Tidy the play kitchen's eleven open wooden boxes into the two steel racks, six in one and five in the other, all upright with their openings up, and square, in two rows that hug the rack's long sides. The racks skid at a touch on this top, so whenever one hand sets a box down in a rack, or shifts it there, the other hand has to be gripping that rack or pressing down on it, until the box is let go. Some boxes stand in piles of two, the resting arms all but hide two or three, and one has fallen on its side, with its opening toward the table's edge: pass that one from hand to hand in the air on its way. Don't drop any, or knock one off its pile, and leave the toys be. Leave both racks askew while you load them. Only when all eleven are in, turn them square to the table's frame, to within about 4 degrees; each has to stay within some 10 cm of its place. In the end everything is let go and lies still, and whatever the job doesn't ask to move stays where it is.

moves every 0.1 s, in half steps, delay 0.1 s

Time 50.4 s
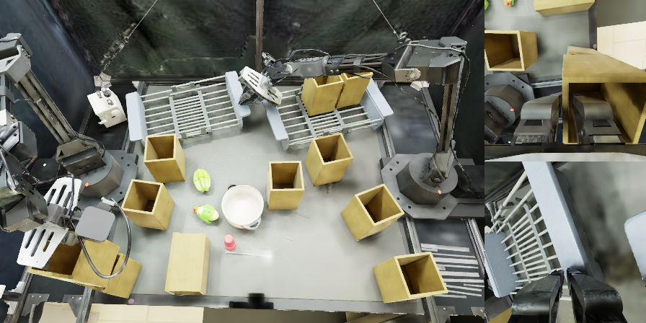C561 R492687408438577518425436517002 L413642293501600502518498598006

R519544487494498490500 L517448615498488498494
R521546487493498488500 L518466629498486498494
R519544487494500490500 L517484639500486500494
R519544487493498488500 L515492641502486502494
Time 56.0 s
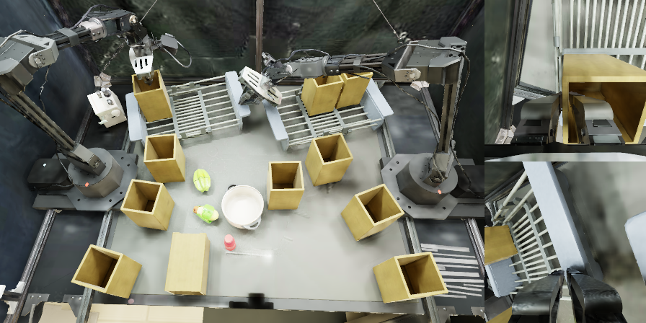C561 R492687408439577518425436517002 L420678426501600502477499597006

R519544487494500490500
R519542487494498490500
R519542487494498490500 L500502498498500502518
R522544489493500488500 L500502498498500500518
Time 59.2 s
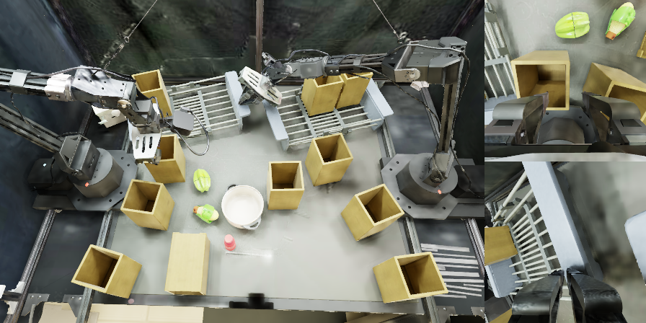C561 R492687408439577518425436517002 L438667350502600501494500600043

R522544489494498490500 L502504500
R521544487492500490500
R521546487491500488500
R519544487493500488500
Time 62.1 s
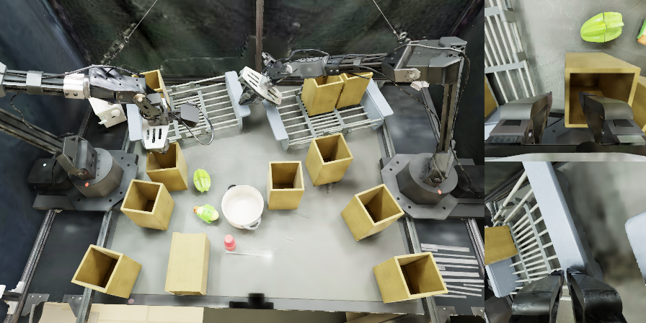C561 R492687408438577518425436517002 L439679363501600501492499600029

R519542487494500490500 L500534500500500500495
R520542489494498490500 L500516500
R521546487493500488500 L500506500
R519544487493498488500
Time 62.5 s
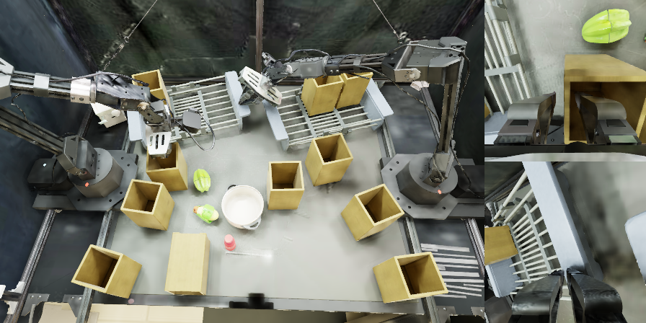C561 R492687408438577518425436517002 L439683363502600501492499600024

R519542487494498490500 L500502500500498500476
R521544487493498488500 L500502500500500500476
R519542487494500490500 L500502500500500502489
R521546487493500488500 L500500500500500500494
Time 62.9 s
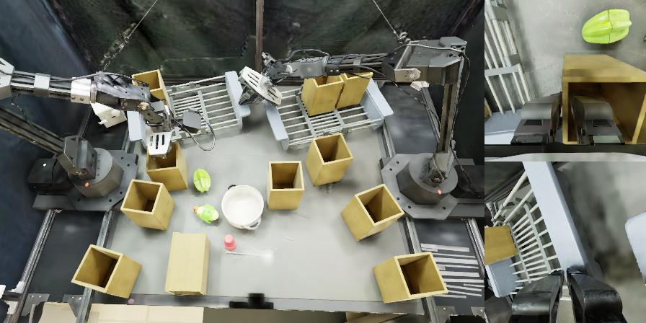C561 R492687408438577518425436517002 L439683363502600501492499600006

R521546487493498488500 L500500500500500500494
R521544487491500488500 L500500500500500500494
R522542489494500490500 L494470500
R521544487493498488500 L490438500
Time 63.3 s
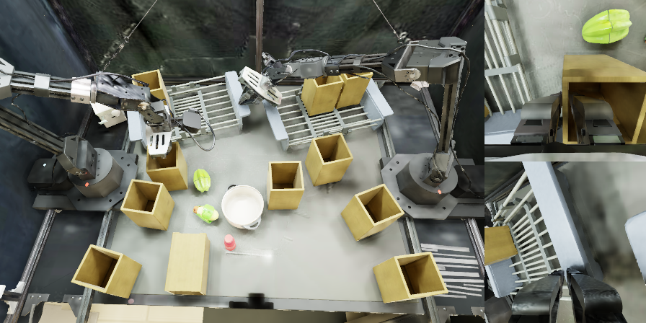C561 R492687408439577518425436517002 L438683363500600501492499600006

R520544489494498490500 L488392503
R521544487493498488500 L490360504
R519542487494498490500 L490346504
R522544489494500490500 L492340506502504494494
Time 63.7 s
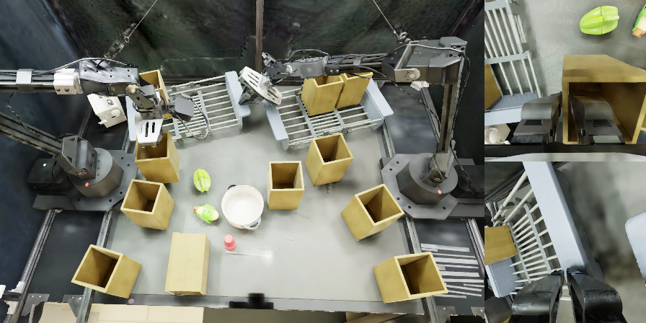C561 R492687408438577518425436517002 L435664363499600501491499600006

R521544487491500488500 L519350521502518496494
R522544489491500488500 L546360534500530496494
R519544487493500488500 L586408550500542496494
R519542487494498490500 L613450561500550496494
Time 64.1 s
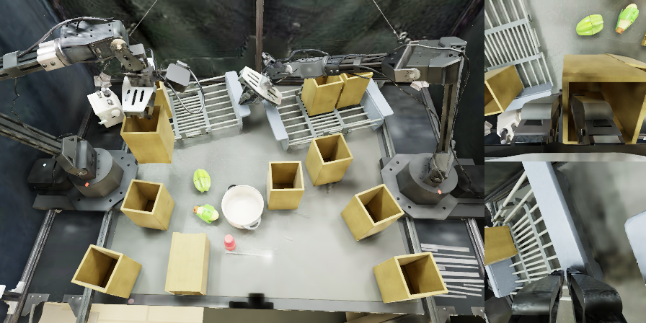C561 R492687408439577518425436518002 L442642368500600501509499600006

R520542489494498490500 L619480571500558496494
R521544487494498490500 L614490575500560496494
R519546487494498490500 L594492584500560494494
R522544489494500490500 L576492589500562494494
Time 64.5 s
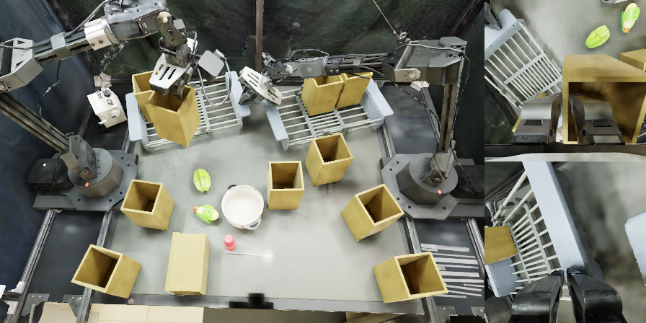C561 R492687408438577518425436517002 L462642383499600500551500586006

R519542487494500490500 L553492598502562494494
R519544487493500488500 L535490602502560494494
R519544487493500488500 L511490608500560494494
R519542487494498490500 L495490612500560496494
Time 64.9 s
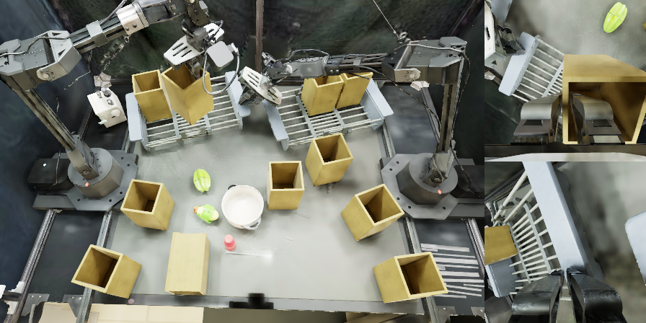C561 R492687408439577518425436517002 L468644399499600500579501562006

R521544487494498490500 L475496617502560494494
R519542487494498490500 L461502618502560494494
R521544487493500488500 L460540590502542494494
R521544487493500488500 L465576560502526496494
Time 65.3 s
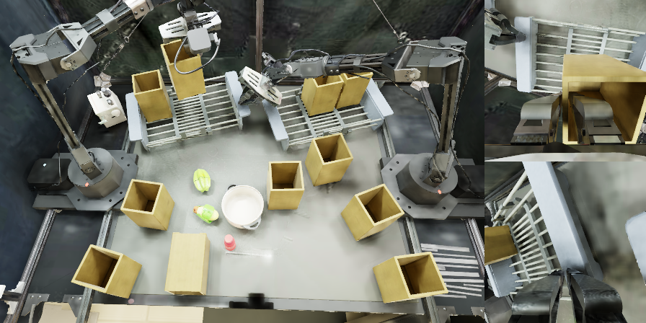C561 R492687408438577518425436517002 L461648420499600500595501530006

R520542489494500490500 L481582523502514496494
R521546487494498490500 L490568502502508496494
R521544487494498490500 L498534496
R521546487493498488500 L500504496
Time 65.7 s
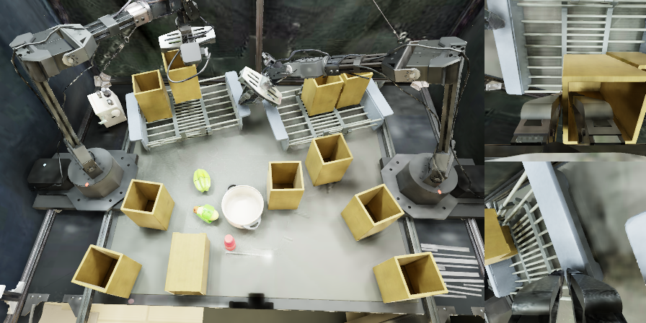C561 R492687408438577518425436517002 L459663423500600500597501524006

R521546485491500488500 L498488496
R519542487494500490500 L498484498
R520544489493498488500 L500482498
R521544487493498488500 L500484496
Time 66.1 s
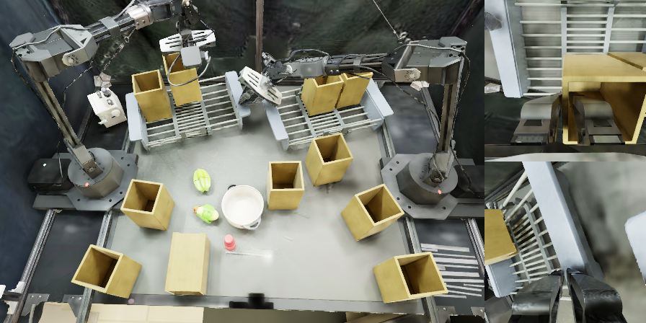C561 R492687408438577518425436517002 L459663423500600500597500523006

R521544487494500490500 L500486498
R521544487493500488500 L500486498
R519544487493500488500 L500492500
R521544487493498488500 L500494500
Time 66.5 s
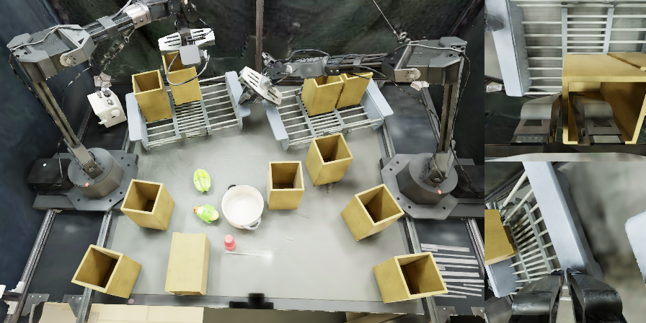C561 R492687408439577518425436518002 L459662423501600500597499523006

R519542487494498490500 L500496500
R522544489494498490500
R521544487494498490500
R522544489491500488500
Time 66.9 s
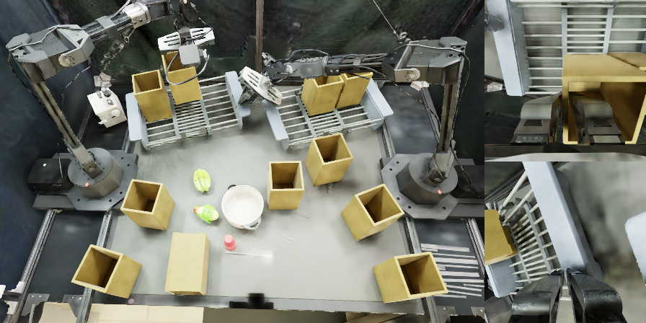C561 R492687408438577518425436517002 L459661423501600500597499523006

R519544487493500488500
R519542487494498490500
R521546487493498488500
R522544489494498490500
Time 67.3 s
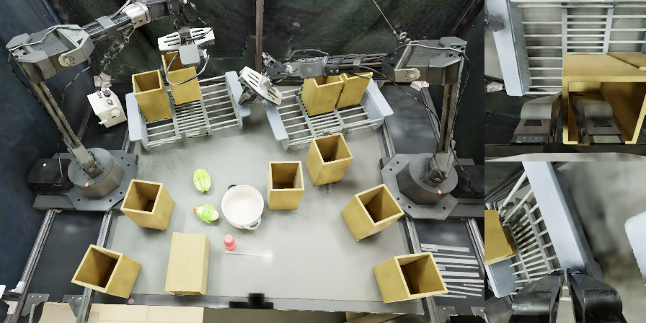C561 R492687408439577518425436517002 L459661423501600500597499523006

R519542487494498490500
R519542487494500490500
R519546487493500488500
R521546487493500488500
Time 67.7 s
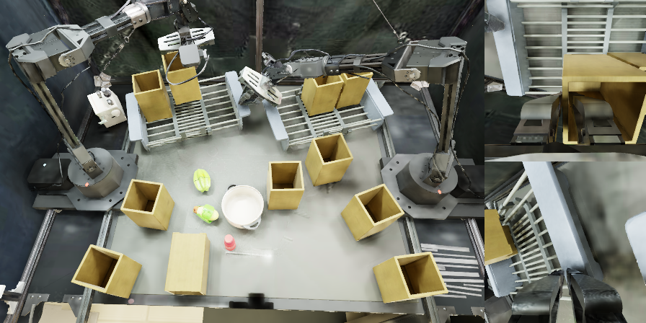C561 R492687408438577518425436517002 L459661423501600500597499523006

R519542487494498490500
R521544487492498490500
R521544487493498488500 L492502498496500500494
R522544489493500488500 L484506497494500498494
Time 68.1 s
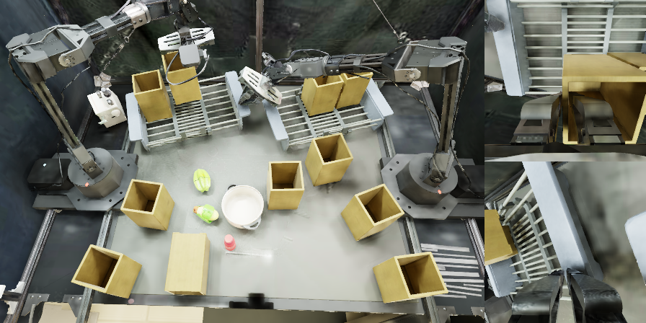C561 R492687408438577518425436517002 L459661422501600500597499523006

R519542487494500490500 L486520499
R519544487494500490500 L490532498
R519544485494498490500 L496540498
R519544487493498488500 L498544498
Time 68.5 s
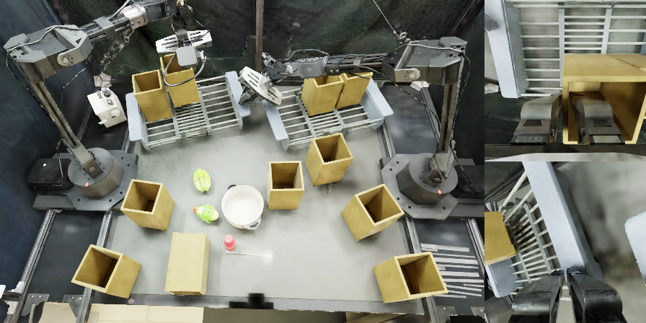C561 R492687408438577518425436517002 L457665422502600498597498524006

R519544487494498490500 L498544504
R521544487493500488500 L494548506
R519544487494500490500 L490554510
R521546487493498488500 L490556510
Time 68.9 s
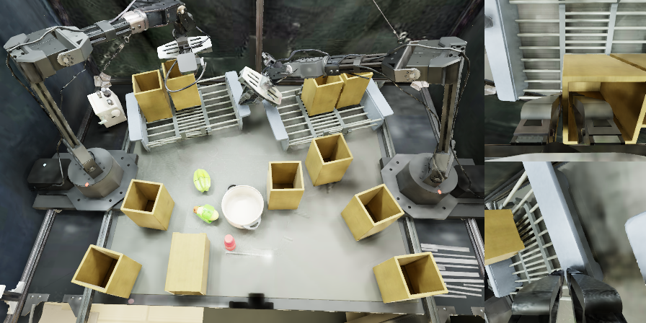C561 R492687408439577518425436517002 L456671424504600500597497523006

R521544487493498488500 L492554506494500504494
R519544487494498490500 L496548502496500504494
R521544487492498490500 L496536500
R519542487494498490500 L496528498
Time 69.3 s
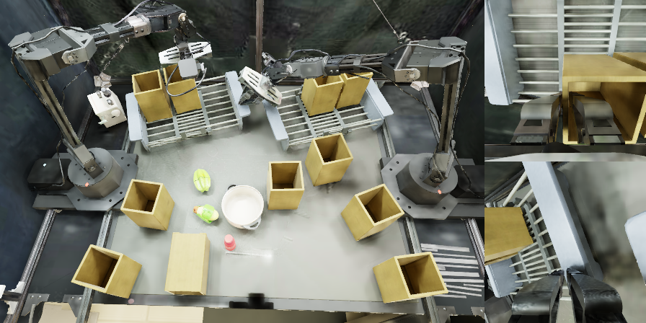C561 R492687408438577518425436517002 L456676425503600499597497523006

R519544487493500488500 L496522498
R521544487493500488500 L494520498
R519544487493498488500 L494518500
R522544489493498488500 L496518498496500504494
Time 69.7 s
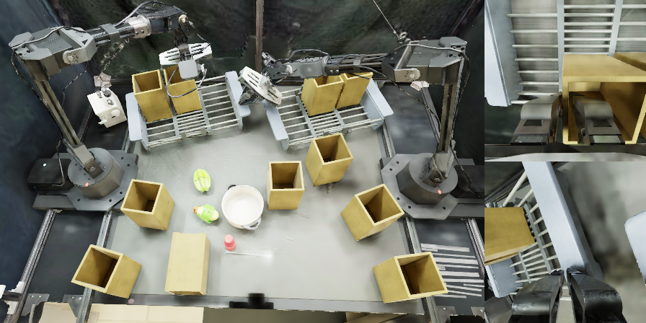C561 R492687408438577518425436518002 L456676425503600499597497523006

R522544489493498488500 L498516498
R519544487494498490500 L498512498
R519544487494498490500 L496510498
R521546487493498488500 L498510500
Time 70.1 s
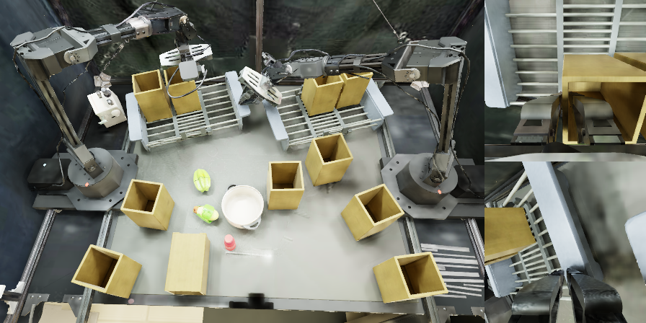C561 R492687408438577518425436517002 L456677425503600499597498523006

R521544487494500490500 L496510498
R521544487493500488500 L498510498
R521544487493500488500 L496510498496500502518
R521544487493498488500 L498510498496500502518
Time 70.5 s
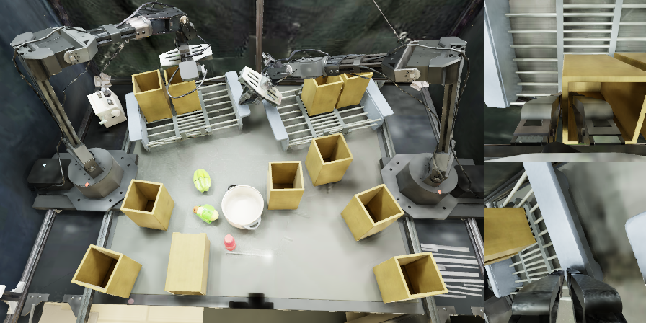C561 R492687408439577518425436518002 L456677425502600499597498523009

R521544487493498488500 L498508498498500502514
R521544487494498490500
R519544485492498490500
R519544487492498490500
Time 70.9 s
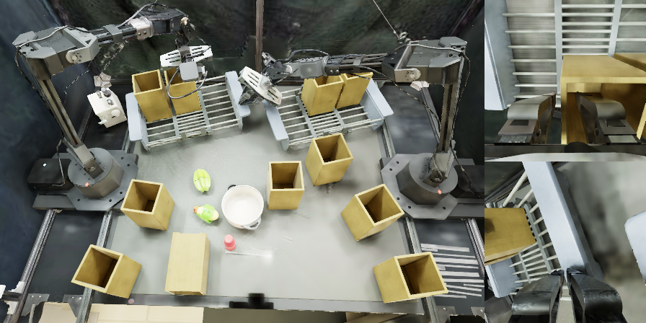C561 R492687408438577518425436517002 L455678425502600498597499523023

R519544487493498488500
R522544489493500488500 L500470498500500500507
R522544489493500488500 L500440498500500500507
R521544487493498488500 L499404486502494498513
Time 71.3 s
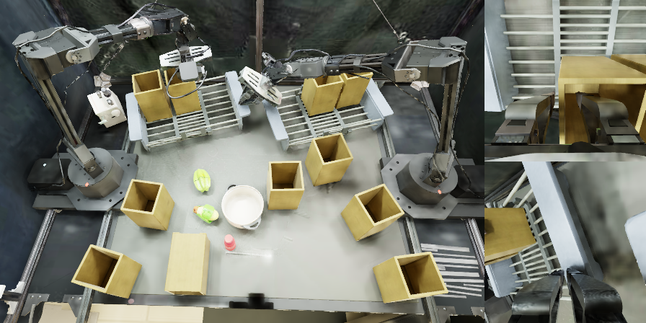C561 R492687408438577518425436518002 L455676424500600496597501523030

R519544487493498488500 L497380476504490496510
R519542487494498490500 L489394434506480496509
R521544487493498488500 L483416399506470496505
R519544487494498490500 L478454367504466498500
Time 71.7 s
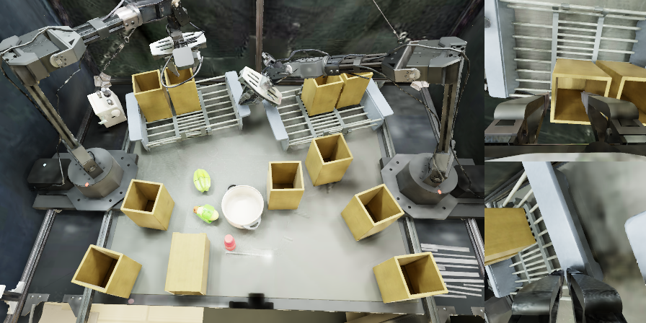C561 R492687408438577518425436517002 L452660415501600497593500537043

R521546487493498488500 L471480353504464500500
R519542487494498490500 L467496351504462500500
R521544487494500490500 L465502351504462498500
R520542489494500490500 L465504353502462498500
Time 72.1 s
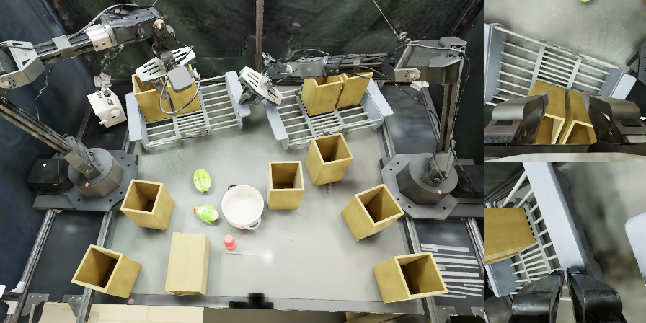C561 R492687408438577518425436517002 L446659389501600498580500560043

R521544487493500488500 L465504353502462498500
R521544487493500488500 L467506359502464500500
R521544487493498488500 L470504365502466500500
R521544487494498490500 L470506375502468500500
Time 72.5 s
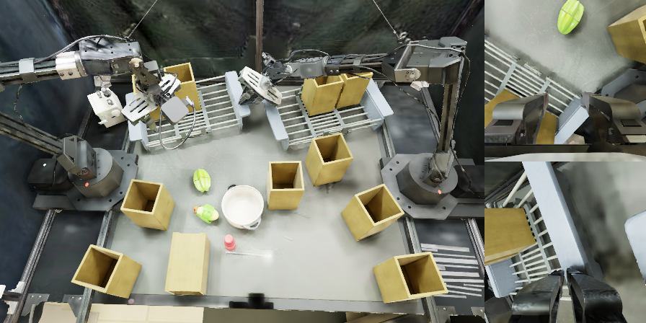C561 R492687408439577518425436517002 L440660360502600499559499580043

R521544487492498490500 L470506381502470500500
R519544487494498490500 L473506385502472500500
R519544487493500488500 L473506387502472500500
R519542487493498488500 L473506385502474500500
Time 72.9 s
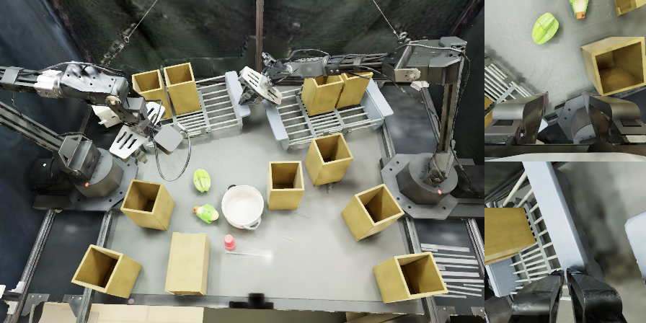C561 R492687408438577518425436517002 L434661339502600500541499591043

R519542487493498488500 L473506387502472500500
R522544489494500490500 L473508383500472500500
R519542487494498490500 L474510379502470500500
R519544487493498488500 L484526407500478500500
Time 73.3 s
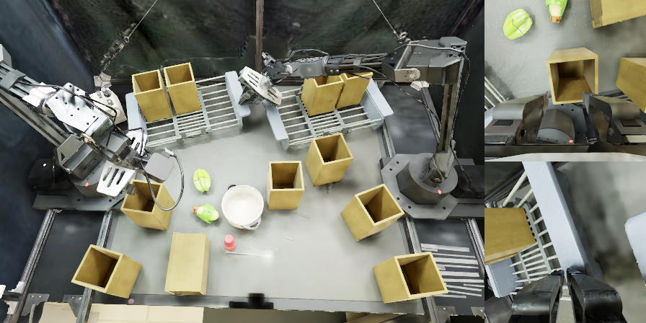C561 R492687408438577518425436517002 L429662322501600501523499597043

R519544485493498488500 L493542434500488498500
R519542487494500490500 L503534468500494498500
R519544487492500490500 L503520486
R521544487492500490500 L502508494
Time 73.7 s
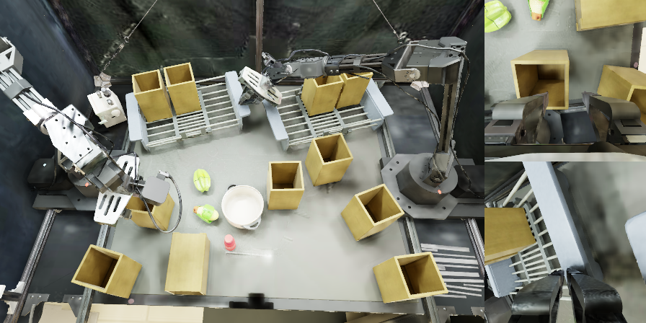C561 R492687408439577518425436517002 L428667314501600500518500598043

R519544487494500490500 L504504496
R520542489494498490500 L502504496
R520542489494498490500 L504502496
R522544489493500488500 L502502496
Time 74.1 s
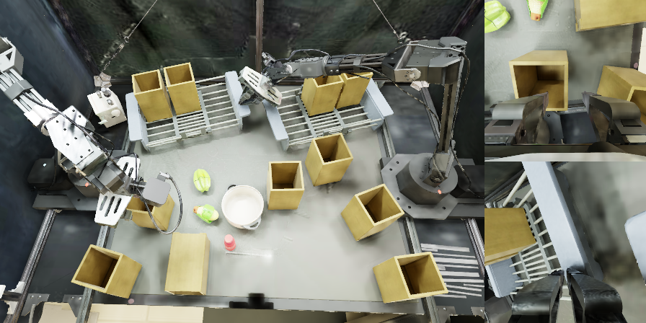C561 R492687408438577518425436518002 L428668314501600500518500598043

R519544487493500488500
R522544489493498488500 L504498498
R521546487493498488500
R519544487494498490500
